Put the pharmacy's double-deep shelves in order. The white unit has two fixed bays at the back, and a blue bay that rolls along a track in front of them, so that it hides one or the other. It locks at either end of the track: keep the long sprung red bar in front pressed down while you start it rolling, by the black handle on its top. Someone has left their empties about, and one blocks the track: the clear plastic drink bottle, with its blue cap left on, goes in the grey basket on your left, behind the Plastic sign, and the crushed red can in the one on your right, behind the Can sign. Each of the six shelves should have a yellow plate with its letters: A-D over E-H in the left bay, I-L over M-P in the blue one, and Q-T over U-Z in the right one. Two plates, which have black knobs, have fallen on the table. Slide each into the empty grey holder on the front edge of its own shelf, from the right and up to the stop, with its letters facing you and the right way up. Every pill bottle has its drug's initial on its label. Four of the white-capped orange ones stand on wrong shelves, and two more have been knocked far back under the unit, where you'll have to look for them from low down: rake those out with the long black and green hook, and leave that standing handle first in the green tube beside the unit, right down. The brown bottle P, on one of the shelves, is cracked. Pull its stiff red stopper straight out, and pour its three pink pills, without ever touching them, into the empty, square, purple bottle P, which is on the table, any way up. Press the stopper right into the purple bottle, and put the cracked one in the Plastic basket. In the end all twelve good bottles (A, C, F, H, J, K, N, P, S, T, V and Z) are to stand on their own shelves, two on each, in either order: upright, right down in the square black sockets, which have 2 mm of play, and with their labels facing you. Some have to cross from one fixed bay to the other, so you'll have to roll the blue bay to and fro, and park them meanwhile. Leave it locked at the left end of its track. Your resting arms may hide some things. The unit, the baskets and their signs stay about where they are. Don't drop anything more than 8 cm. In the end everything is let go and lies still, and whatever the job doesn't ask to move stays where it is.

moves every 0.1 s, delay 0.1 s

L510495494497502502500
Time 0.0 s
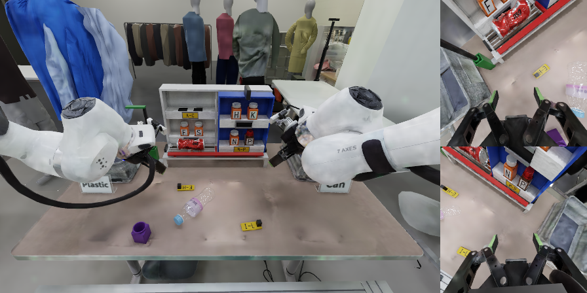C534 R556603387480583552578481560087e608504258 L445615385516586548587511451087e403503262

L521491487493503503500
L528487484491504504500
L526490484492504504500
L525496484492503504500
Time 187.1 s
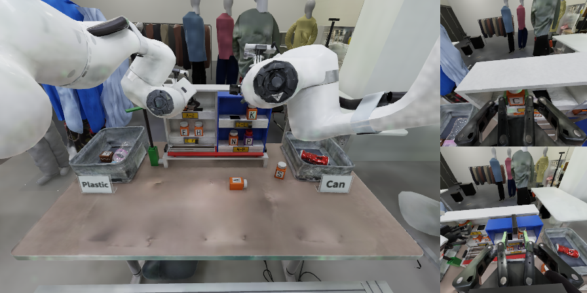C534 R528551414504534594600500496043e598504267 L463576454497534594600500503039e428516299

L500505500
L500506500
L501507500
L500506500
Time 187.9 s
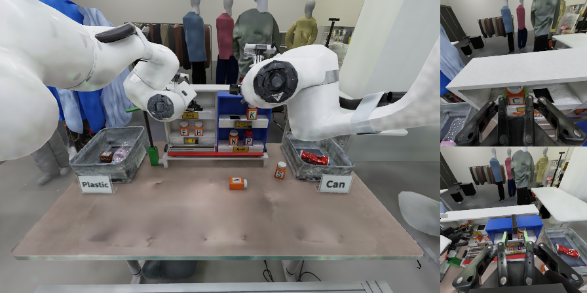C534 R528551414504534594600500496043e598504267 L463579455497533594600500503039e428517300

L500503499
L500503499
L500503499
L500503499
L500503499
L500503499
L500503499
L500503499
L500503499
L500503499499500500517
L500503498499500500517
L500503498499500500517
L499499500500500501510
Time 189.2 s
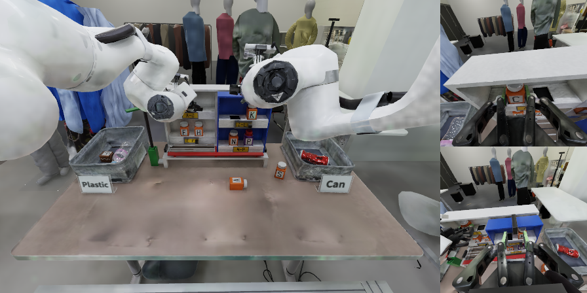C534 R528551414504534594600500496043e598504267 L463580454498535594600500503049e428516299

L501492488
L501493474
L500493464
L499494465
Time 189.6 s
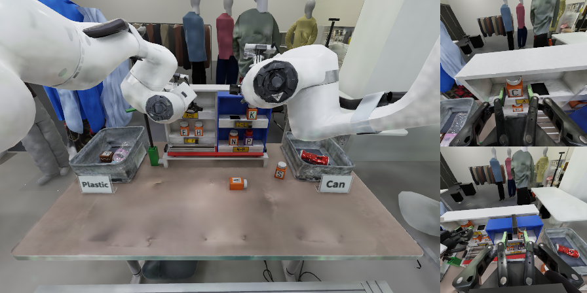C534 R528551414504534594600500496043e598504267 L463578448498535594600500502055e425513295

L499497466
L500497466
L500497466
L499497466
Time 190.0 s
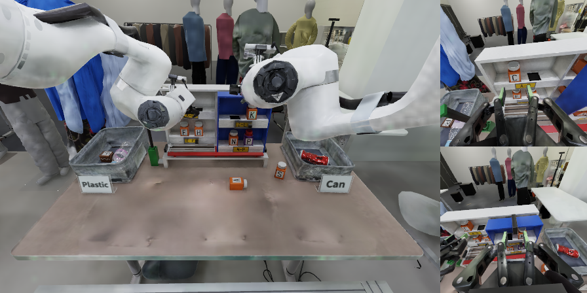C534 R528551414504534594600500496043e598504267 L464577434498534594600500503055e415507285

L499498466
L499498466
L498502467500499500460
L497507468499499500460
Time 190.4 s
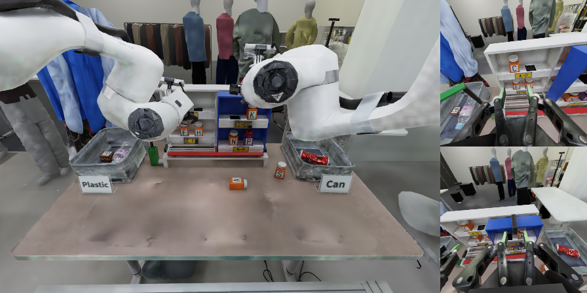C534 R528551414504534594600500496043e598504267 L464576420498534594600500503054e404505278

L495518478499498501460
L493526487499497501460
L493532497500497500468
L495531501500498500478
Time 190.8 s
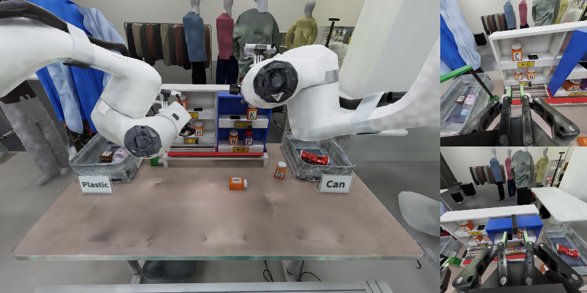C534 R528551414504534594600500496043e598504267 L461584412494536593600501506017e401504275

L493530503499498500488
L492531503
L493531502498498499500
L493532502498498499500
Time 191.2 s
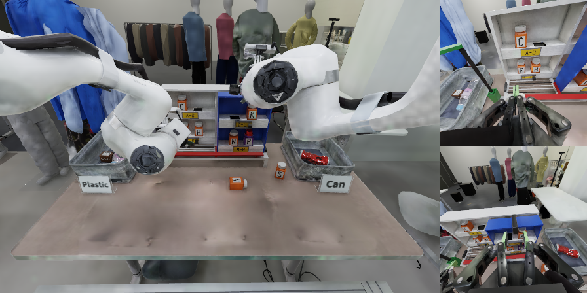C534 R528551414504534594600500496043e598504267 L458598413491537592600501509000e408505279

R501504512 L494530503497498499500
R501508524 L493531504497498499500
R501511530 L494529510
R500509527 L497526516499499499500
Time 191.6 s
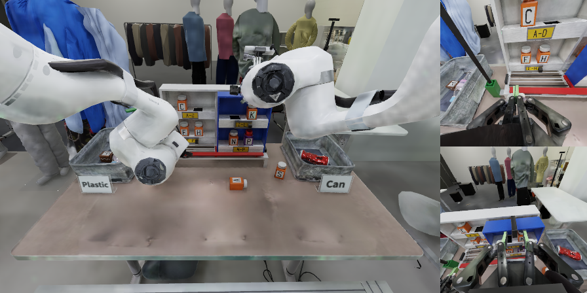C534 R528554420504535594600500495043e598504272 L455611414488541590599501513000e416507284

R499504516 L500521517
R500503510 L501516516
R500501505500500500460 L501512508
R500500502501500500460 L501513503
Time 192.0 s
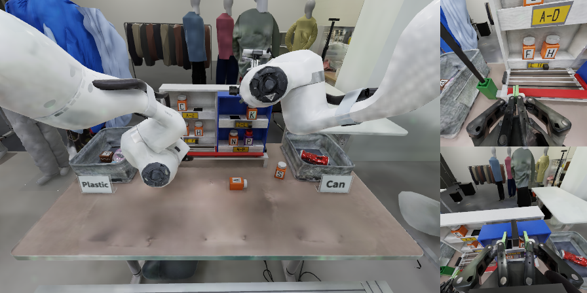C534 R528556426504534594600500496041e597505279 L454619420487542590599500514000e425511290

R500500501500500500461 L501509499
R500501500500500500470 L501505499
R500501500500500500480 L500504498
R500501500500500500482 L500504498
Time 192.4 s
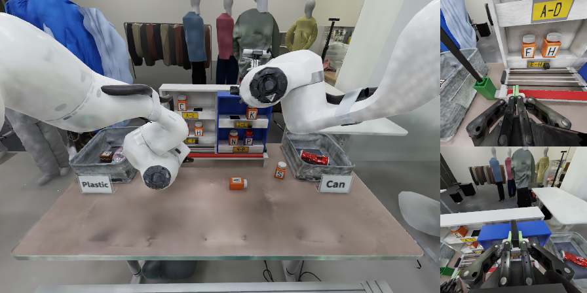C534 R528556426504534594600500496018e597505280 L454621421488541590599500514000e426512292

R495501500500500500482 L500504498
R489501500500500500482 L500504498
R484501500 L500504498
R483501500 L500504498
R478501500 L500504498
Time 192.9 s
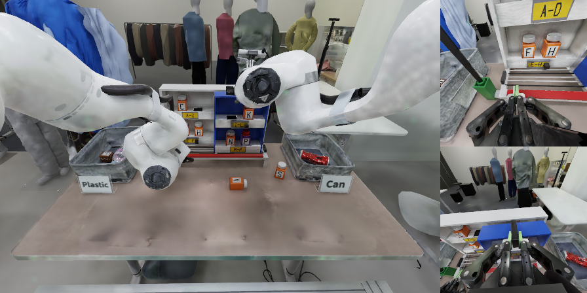C534 R524556426504534594600499496018e596506282 L454621421488541590599500514000e426512292

R472501500 L500504498
R466501500 L500504498e495500503
R466501500 L500504498e495500503
R467501499 L499493493
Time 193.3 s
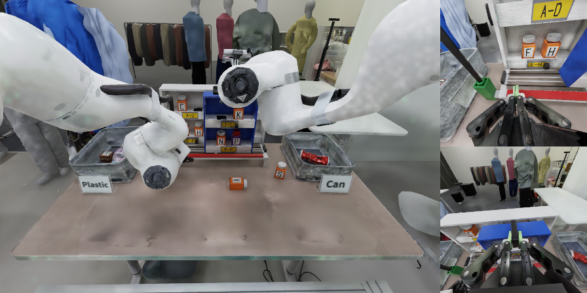C534 R513556426504534594600499496018e593507287 L454621421488541590599499514000e425512292

R467501499 L498482489
R467500500 L487476487498498500540
R466500500 L475477490497496500540
R465500500 L469483492496495500540
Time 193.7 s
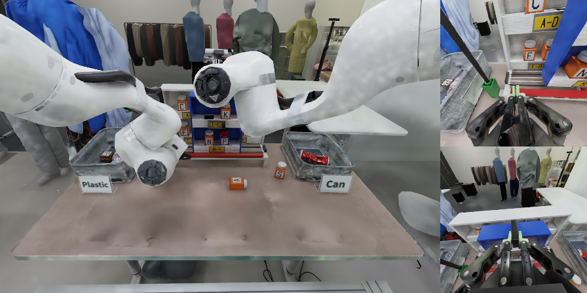C534 R498556426504534594600499496018e588511295 L449614416485544589599500516013e417508287

R466501500 L471484493496496499540
R467500500 L470484493497495499534
R467500500 L469483493497495500525
R467500500 L471484492496496500516
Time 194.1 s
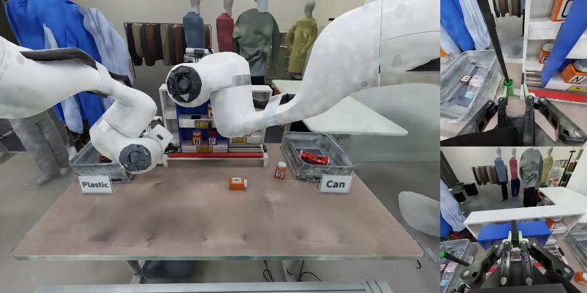C534 R486556425504534594600500496018e583515301 L438609414481549585597499522045e408506282

R471500500 L475485493497496500506
R480500500 L481489496498497500500
R488501500 L486491496499498500500
R492501500 L487492497499498500500
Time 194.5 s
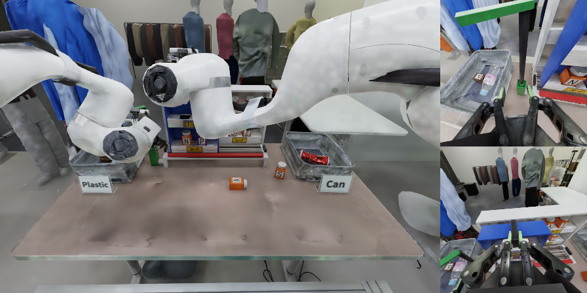C534 R476556425504534594600500496018e577520305 L429605411477552582596499528056e399504276

R493501500 L486490497499498500500
R494501500 L489491498
R495501500 L492494498499499501500
R496501500 L493495498
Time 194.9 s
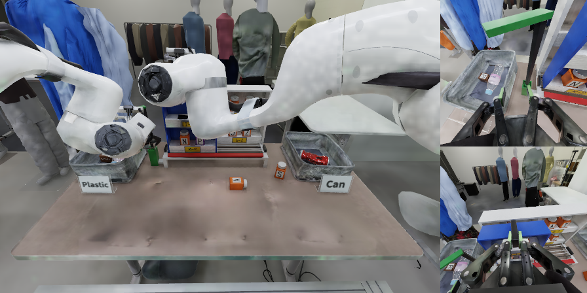C534 R474556425504534594600499496018e576521306 L424603411475554581596499530056e396504274

R493501500 L495494499
R492501500 L497495500
R490501500 L499497500
R494501500 L499497500
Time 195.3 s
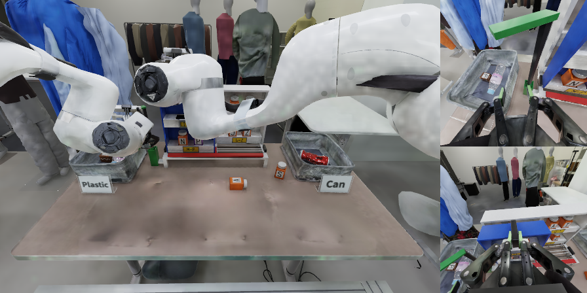C534 R472556425504534594600499496018e575522307 L423602410475554580595500530056e395504273

R497501500 L499497501
R497501500 L499497501
R497501500 L499497501
R497501500 L500498500
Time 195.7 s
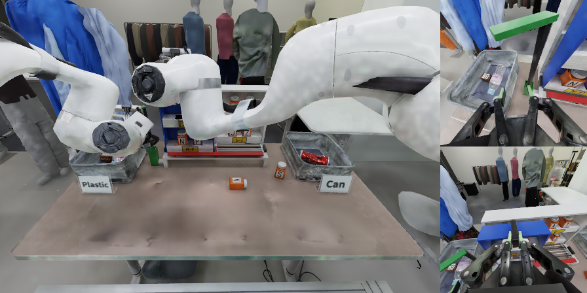C534 R472556425505534594600499495018e574523307 L423602410475554580595500530056e396504273

R497501500
R497501500
R497501500
R497501500
R497501500
R497501500
R497501500
R497501500
R497501500
R498501500
hold
R499501500500500501518
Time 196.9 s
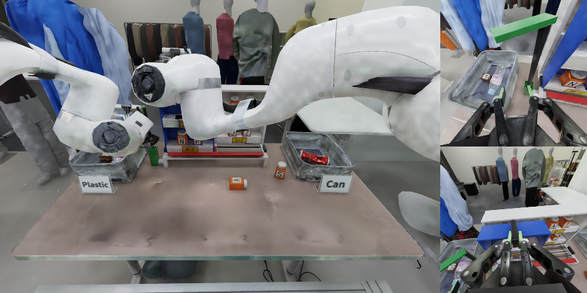C534 R472556425505534594600499495018e574523307 L423601410474554580595500530056e395504273

R500501500500500501518
R500501500500500501518
R500500500500500500511
R499495488
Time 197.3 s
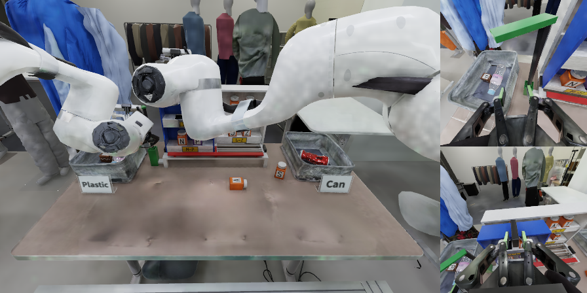C534 R472556425505534594600500495036e574522307 L423601410474554580595500530056e395504273

R498490475
R504491466500501500526
R511496467500501500526
R520509480500502500524
